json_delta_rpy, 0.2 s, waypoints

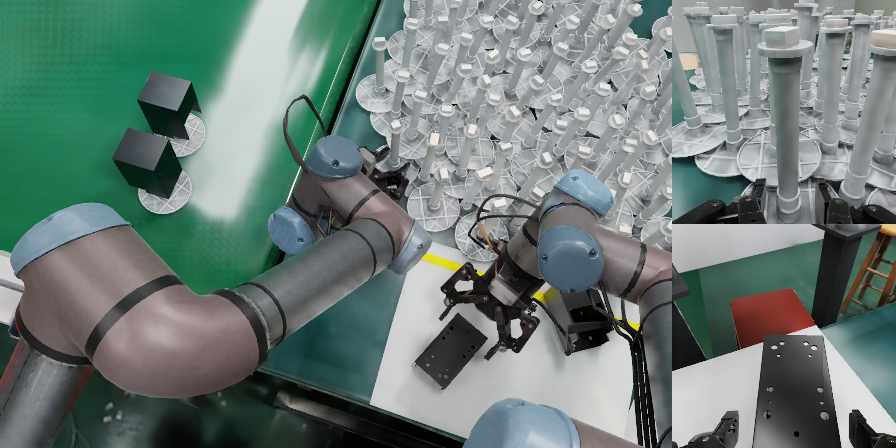R 407 -218 65, -53 37 -76, 58 82 0, 87. L 731 -79 19, 71 -50 -49, -57 -82 0, 44. Camera 154 -44 1099, 38 5 -93, 13 -99 0

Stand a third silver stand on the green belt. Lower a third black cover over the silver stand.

{"right": {"position": {"x": -4.8, "y": 4.1, "z": -13.8}, "rotation": {"roll": 0.1, "pitch": 0.1, "yaw": 0.0}, "grip": 1.00}, "left": {"position": {"x": 2.1, "y": -0.8, "z": -2.8}, "rotation": {"roll": 0.1, "pitch": 0.1, "yaw": 0.0}, "grip": 0.46}}
